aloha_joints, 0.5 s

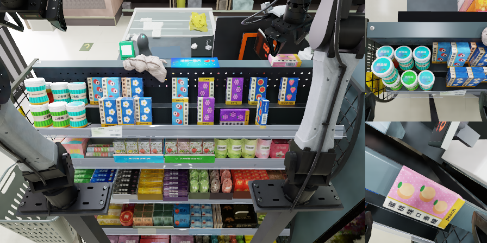R joints -6 114 117 -85 5 -36, 396 -332 207, 13 -10 -99, 50 -85 15, 97. L joints 13 76 98 -83 6 12, 275 323 325, 50 0 -87, -1 -100 -1, 98. Camera -279 4 551, 71 -2 -70, -2 -100 0
[0.218, 1.326, 1.715, -1.449, 0.108, 0.204, 1.00, -0.101, 1.982, 2.039, -1.491, 0.082, -0.637, 0.99]

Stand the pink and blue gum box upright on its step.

[0.218, 1.326, 1.715, -1.449, 0.108, 0.204, 1.00, 0.004, 1.970, 2.004, -1.468, 0.254, -1.581, 0.99]
